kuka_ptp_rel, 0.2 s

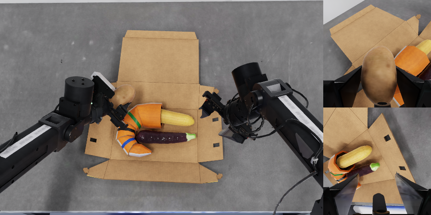R joints 17 97 73 -52 -23 52, 318 -136 102, 10 43 -90, -52 -74 -42, 65. L joints -20 90 51 1 13 22, 394 114 109, 63 -48 -61, -68 -71 -15, 56. Camera -15 -15 848, 46 2 -89, 2 -100 -1

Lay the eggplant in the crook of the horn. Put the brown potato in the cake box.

R: PTP_REL {A1 -2.93, A2 0.19, A3 -1.02, A4 0.16, A5 -2.89, A6 -7.21}
R: GRIP(65.8)
L: PTP_REL {A1 -2.44, A2 -0.71, A3 0.14, A4 -1.75, A5 1.54, A6 2.87}
L: GRIP(15.5)
